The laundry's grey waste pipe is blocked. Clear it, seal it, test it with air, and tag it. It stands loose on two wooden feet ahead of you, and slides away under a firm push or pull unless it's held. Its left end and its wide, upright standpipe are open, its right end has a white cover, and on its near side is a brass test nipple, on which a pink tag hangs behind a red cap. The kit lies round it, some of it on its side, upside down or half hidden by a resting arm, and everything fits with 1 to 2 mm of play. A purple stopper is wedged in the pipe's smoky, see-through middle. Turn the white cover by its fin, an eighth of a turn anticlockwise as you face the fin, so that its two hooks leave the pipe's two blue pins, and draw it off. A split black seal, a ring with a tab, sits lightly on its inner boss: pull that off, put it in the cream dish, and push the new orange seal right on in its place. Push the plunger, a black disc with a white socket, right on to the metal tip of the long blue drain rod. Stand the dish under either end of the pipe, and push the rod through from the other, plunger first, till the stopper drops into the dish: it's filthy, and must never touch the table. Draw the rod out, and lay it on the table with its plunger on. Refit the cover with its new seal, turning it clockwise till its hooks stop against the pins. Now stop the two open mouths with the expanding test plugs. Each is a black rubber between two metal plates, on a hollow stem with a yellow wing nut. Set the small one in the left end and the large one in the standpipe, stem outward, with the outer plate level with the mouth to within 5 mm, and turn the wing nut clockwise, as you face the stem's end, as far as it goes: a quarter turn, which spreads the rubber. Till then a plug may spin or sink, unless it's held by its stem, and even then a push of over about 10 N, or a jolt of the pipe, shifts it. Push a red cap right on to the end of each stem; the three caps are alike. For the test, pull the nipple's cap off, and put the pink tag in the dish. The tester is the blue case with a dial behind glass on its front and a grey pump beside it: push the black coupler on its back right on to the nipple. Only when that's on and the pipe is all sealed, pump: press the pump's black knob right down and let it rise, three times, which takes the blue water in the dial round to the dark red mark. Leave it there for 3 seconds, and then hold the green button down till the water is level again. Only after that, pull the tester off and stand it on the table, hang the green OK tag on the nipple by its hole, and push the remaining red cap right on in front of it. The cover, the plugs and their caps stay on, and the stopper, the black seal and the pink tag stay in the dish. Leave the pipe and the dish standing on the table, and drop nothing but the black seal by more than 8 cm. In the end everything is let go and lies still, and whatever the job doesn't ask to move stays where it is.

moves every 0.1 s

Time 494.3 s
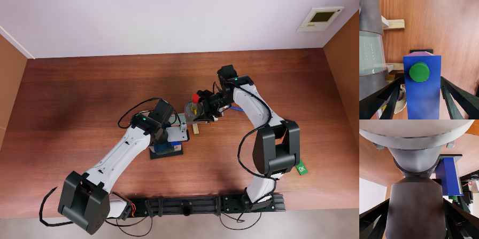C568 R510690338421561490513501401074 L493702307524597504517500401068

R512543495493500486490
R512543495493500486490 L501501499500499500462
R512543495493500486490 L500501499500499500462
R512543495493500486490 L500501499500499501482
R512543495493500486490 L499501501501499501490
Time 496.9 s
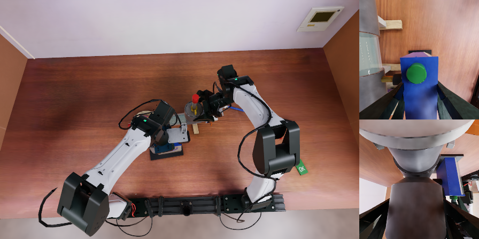C568 R510690338421561491513501401074 L494702305524597503518499402042

R514532497496501487490 L508490481501500496490
R514533497496501487490 L509489480502500496490
R514533497496501487490 L506489484503500496490
R514533497496501487490 L504489490503499496490
R514533497496501487490 L503489495503498497490
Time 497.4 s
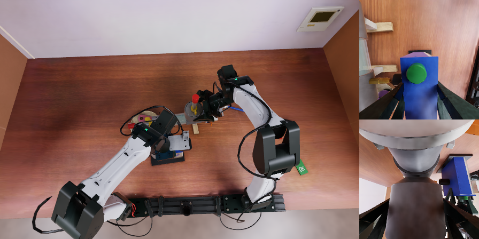C568 R510690338421561491513501401074 L495702298525597503516499401042

R514533497496501487490 L503489497503498497490
R514533497496501487490 L503489498503498497490
R514533497496501487490 L503488499503499497490
R514533497496501487490 L504491499501499497490
R514533497495501487490 L504494499500499497490
R514533497496501487490 L504494499499499497490
R514533497496501487490 L504494499500500497490
R514533497496501487490 L504494499500500497490
R514533497496501487490 L504494499500500497490
R514533497496501487490 L504494499500500497490
R514533497496501487490 L504494499500500497490
R514533497496501487490 L504494499500500497490
R514533497496501487490 L504494499500499497490
R514533497496501487490 L504494499500500497490
R514533497496501487490 L504495499500499497490
R514533497496501487490 L504495499500500497490
R514533497496501487490 L504495499500500497490
R514533497496501487490 L504495499500499497490
R514533497496501487490 L504495499500499497490
R514533497496501487490 L504495499500500497490
R514533497496501487490 L504495499500500497490
R514533497496501487490 L504494499500500497490
R514533497496501487490 L504495499500500497490
R514533497496501487490 L504495499500500497490
R514533497496501487490 L504495499500500497490
R514533497496501487490 L504494499500500497490
R514533497496501487490 L504494499500500497490
R514533497496501487490 L504495499500500497490
R514532497496501487490 L504495499500500497490
R514533497496501487490 L504495499500500497490
R514533497496501487490 L504495499500500497490
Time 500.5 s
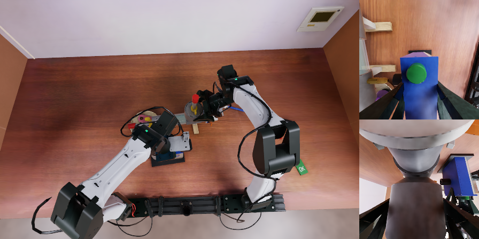C568 R510690338421561491513501401074 L495702298525597503516499401042

R514533497496501487490 L504486500502499496490
R514533497496501487490 L504478502504499496490
R514533497496501487490 L496478498504499499490
R514533497496501487490 L487480496505500502490
R514533497496501487490 L476478496506501502490
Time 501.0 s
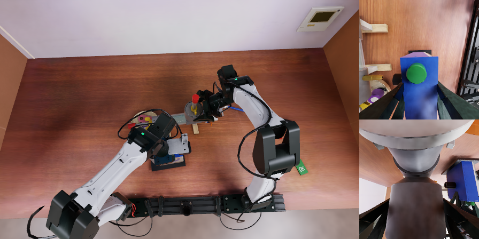C568 R510690338421561491513501401074 L494697293528596500517495402042

R514533497496501487490 L467477496507501502490
R514533497496501487490 L471483500507502502490
R514533497496501487490 L468488499507503503490
R514533497496501487490 L462492495504503505490
R514533497496501487490 L460492494504502505490
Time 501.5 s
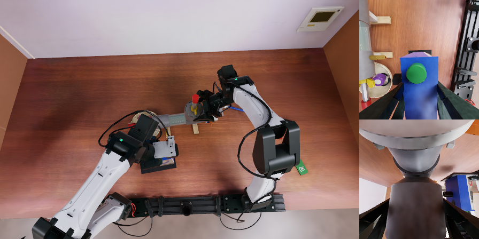C568 R510690338421561491513501401074 L483690289529596502519497402042

R514533497496501487490 L460489495505503504490
R514533497496501487490 L460486497507504504490
R514533497496501487490 L462486497506505504490
R514533497496501487490 L460491500505505505490
R514533497496501487490 L457495504504505505490
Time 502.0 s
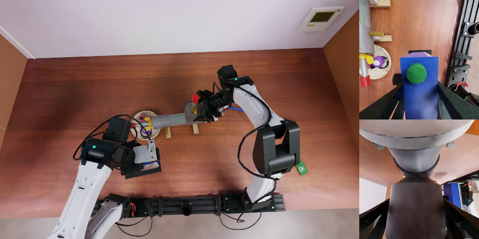C568 R510690338421561491513501401074 L468686286528596504522497402042

R514533497496501487490 L463497506504505505490
R514533497496501487490 L463503510504505505490
R514533497496501487490 L461509513503504505490
R514533497496501487490 L462513512501503505490
R514533497496501487490 L462516513499503505490
